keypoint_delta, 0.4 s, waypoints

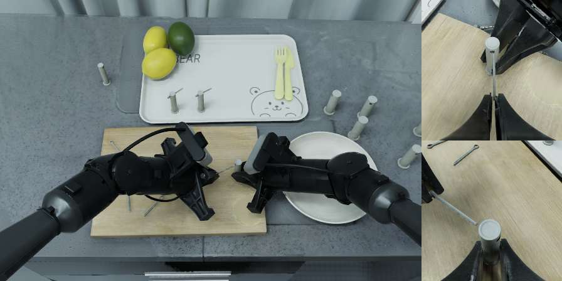R 53 668 323, -72 61 33, 41 -1 91, 12. L -3 628 297, 60 73 32, 47 0 -88, 2. Camera 705, 0 86 51, 100 1 0

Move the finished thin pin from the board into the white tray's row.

R500502500505501509495501486 L501500501499499506503499498
